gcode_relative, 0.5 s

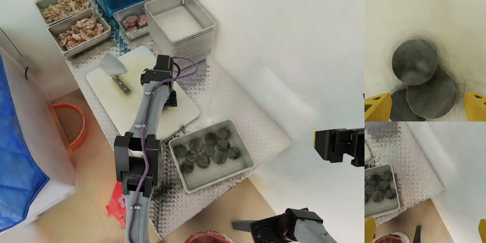R 176 -279 357, 63 -14 -76, -15 -99 5, 93. L 523 74 53, 31 6 -95, -11 -99 -10, 63. Camera 93 85 750, 43 -10 -90, -22 -97 0

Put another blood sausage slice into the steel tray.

T2 G91 G1 X-0.7 Y0.3 Z-5.9 A0.2 B0.6 C0.0 S64.8
